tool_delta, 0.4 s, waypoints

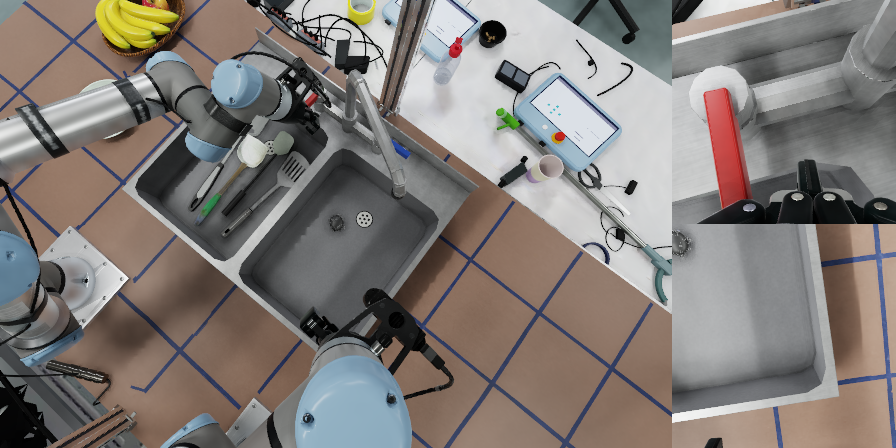R 9 547 -96, -1 100 -1, 70 0 -71, 88. L -59 771 415, 38 88 28, 60 0 -80, 0. Camera 976, -1 98 18, 100 1 0

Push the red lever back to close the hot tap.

R500500500500500500499 L494482497500500500501
